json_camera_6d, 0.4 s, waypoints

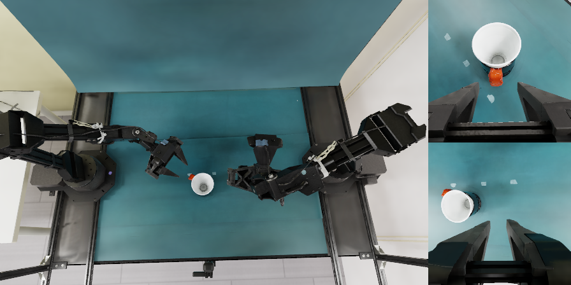R 97 96 765, -20 -2 98, 98 5 20, 15. L -117 94 892, 64 60 48, -53 80 -29, 45. Camera 1002, 0 -35 -94
{"right": {"position": [0.097, 0.096, 0.765], "rotation": [0.058, -0.998, -0.010, 0.979, 0.055, 0.197], "gripper": 0.015}, "left": {"position": [-0.117, 0.094, 0.892], "rotation": [0.554, 0.074, -0.829, -0.535, 0.795, -0.286], "gripper": 0.045}}

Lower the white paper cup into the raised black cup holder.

{"right": {"position": [0.097, 0.096, 0.765], "rotation": [0.058, -0.998, -0.009, 0.979, 0.055, 0.197], "gripper": 0.016}, "left": {"position": [-0.114, 0.088, 0.890], "rotation": [0.551, 0.067, -0.832, -0.525, 0.802, -0.283], "gripper": 0.046}}
